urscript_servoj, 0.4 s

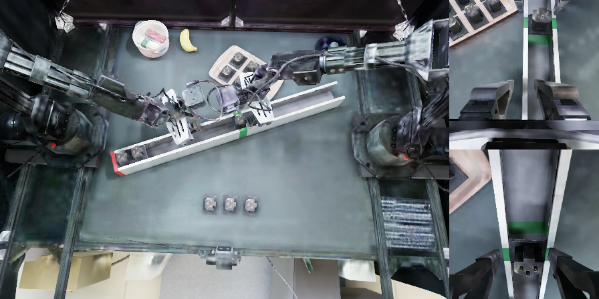R joints -13 11 19 14 46 -42, 60 -43 79, -11 28 -95, -93 -36 0, 52. L joints -1 -2 47 51 16 -69, 36 88 72, 20 -56 -81, -93 -37 2, 28. Camera -270 -1 813, 30 2 -96, 4 -100 -1
servoj([-0.2311, 0.1837, 0.3273, 0.2378, 0.8015, -0.7328]) # right
rq_move(43) # right
servoj([-0.0148, -0.0308, 0.8209, 0.8833, 0.2762, -1.2041]) # left
rq_move(140) # left

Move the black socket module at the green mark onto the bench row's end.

servoj([-0.2241, 0.1846, 0.3199, 0.2393, 0.8058, -0.7324]) # right
rq_move(38) # right
servoj([-0.0242, -0.0134, 0.8402, 0.8861, 0.2728, -1.1973]) # left
rq_move(141) # left
